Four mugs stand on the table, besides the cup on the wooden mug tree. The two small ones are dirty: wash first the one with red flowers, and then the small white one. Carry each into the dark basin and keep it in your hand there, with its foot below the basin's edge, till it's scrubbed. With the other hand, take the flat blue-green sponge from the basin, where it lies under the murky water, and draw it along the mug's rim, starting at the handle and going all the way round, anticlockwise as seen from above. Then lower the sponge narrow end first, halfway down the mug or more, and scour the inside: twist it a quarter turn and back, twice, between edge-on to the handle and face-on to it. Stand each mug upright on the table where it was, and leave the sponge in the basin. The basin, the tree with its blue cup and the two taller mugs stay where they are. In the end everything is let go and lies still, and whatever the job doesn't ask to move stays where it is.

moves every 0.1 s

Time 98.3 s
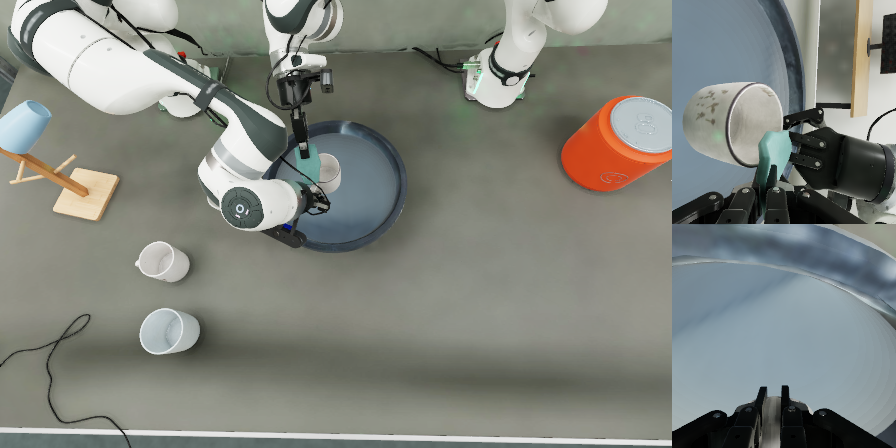C570 R478697344523586545411500545015e375599388 L473677359511554416505416447007e575588422

L518501498502498502493
L523501499502498502493
L530500502502498502493
L536500506502498501493
R498501498 L541499511502498501493
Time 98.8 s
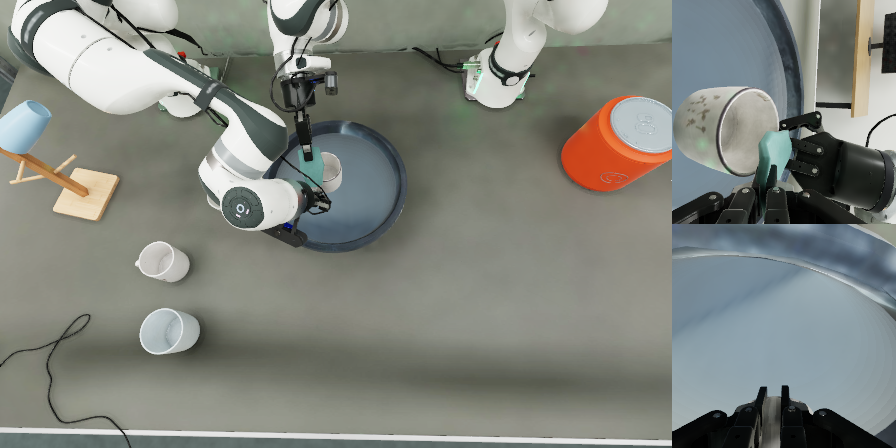C570 R479696345524586546411501545015e376599388 L476676357510554417505416446007e577586422

R497501498 L543499516502497501493
R497501497 L543498521502497501493
R497501497 L542498526502496501493
R497501497 L539498530503496501493
R497502497 L536497533503496502493
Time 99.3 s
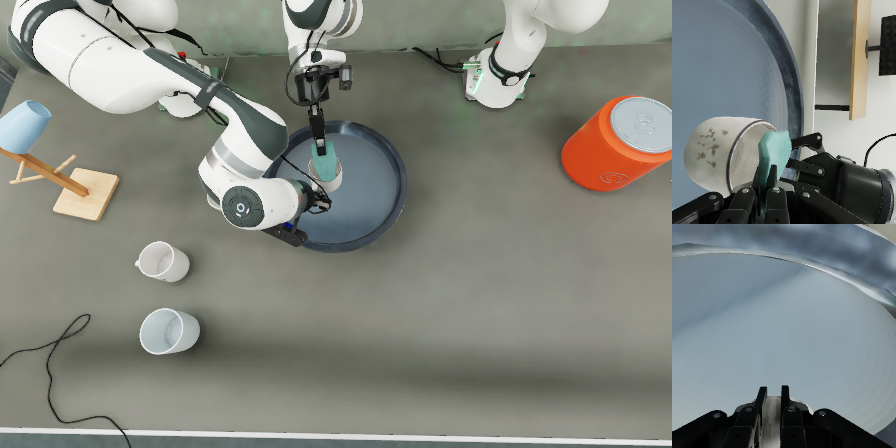C570 R479696345524586546411501545015e376599388 L484676361511553416504415447007e582581426

R497502497 L531498535503496502493
R497502497 L526499535502497502493
R497502497 L519502534502497502493
R498503498 L514504533502496502493
R498503499 L508502531502496501493
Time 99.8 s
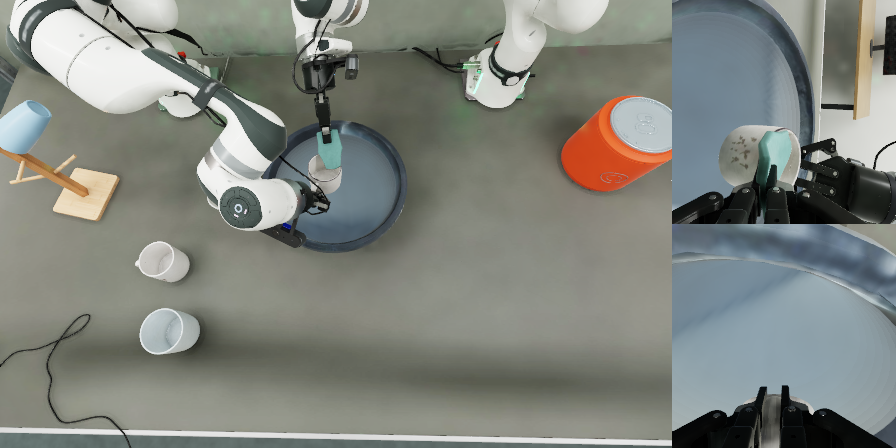C570 R478696344524586545411501546016e375599388 L486677370509555417504416446007e584579429

R499503500 L505500531501495501493
R500503500 L499498527501495501493
R500503500 L494498523501495501493
R500503501 L489500516501495501493
R500503501 L485502510502494501493
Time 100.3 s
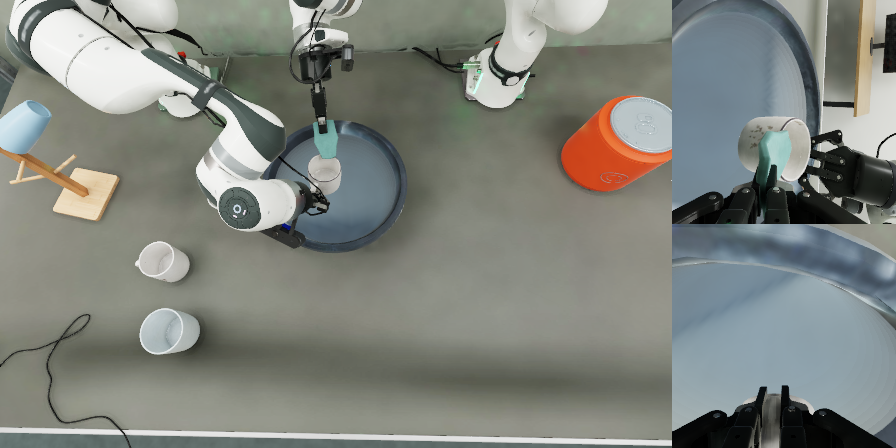C570 R478696344524586545411501546015e375599388 L484677377508554416504416446007e582579430

R500503501 L482502506502494501493
R500503501 L479502504502495500493
R501503501 L476502502502496500493
R501502501 L474502500501497500493
R502501501 L472502496
